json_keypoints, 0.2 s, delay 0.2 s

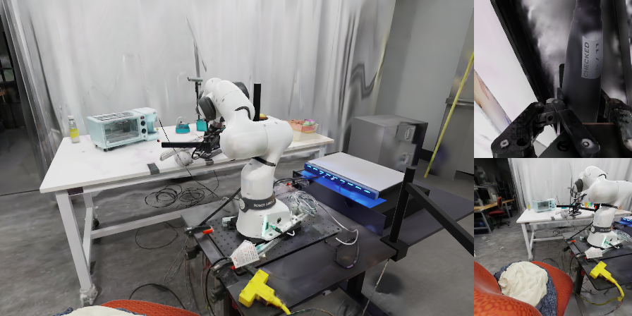R 798 -147 40, 25 26 -93, -94 -17 -30, 46. Camera -695 453 592, 82 -44 -36, -48 -88 0
{"arm": {"points": [768.7, -178.0, 152.2, 829.4, -141.1, 50.1, 767.6, -152.1, 30.5]}}

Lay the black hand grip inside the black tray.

{"arm": {"points": [774.8, -182.2, 135.2, 819.2, -148.7, 28.1, 794.6, -152.9, 19.8]}}
